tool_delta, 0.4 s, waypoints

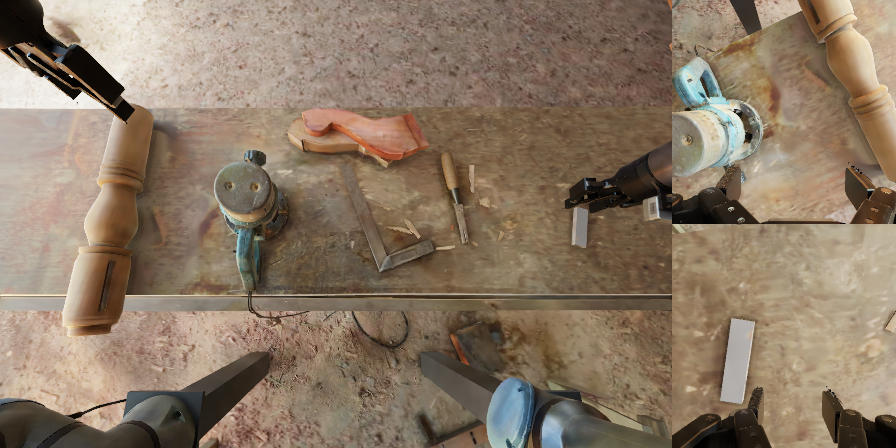R 548 578 215, 0 100 0, -99 0 15, 51. L -330 320 271, 0 100 -1, -91 0 42, 84. Camera 669, 0 96 28, 100 0 0

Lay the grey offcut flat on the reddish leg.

R517440525500500516499 L500500500500500499499
